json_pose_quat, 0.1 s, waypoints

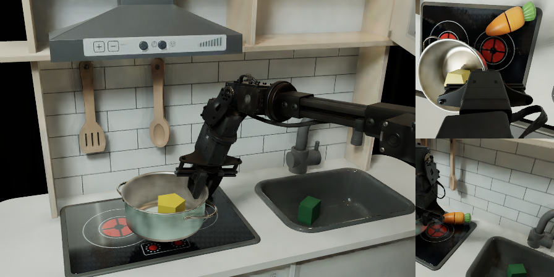R 337 105 75, 25 23 -94, 8 -97 -22, 7. Camera -198 325 381, 85 -37 -37, -39 -92 2
{"arm": {"position": [0.337, 0.105, 0.075], "rotation": [0.114, -0.984, -0.028, -0.132], "gripper": 0.007}}

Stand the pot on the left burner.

{"arm": {"position": [0.384, 0.152, 0.077], "rotation": [0.102, -0.987, -0.040, -0.121], "gripper": 0.000}}
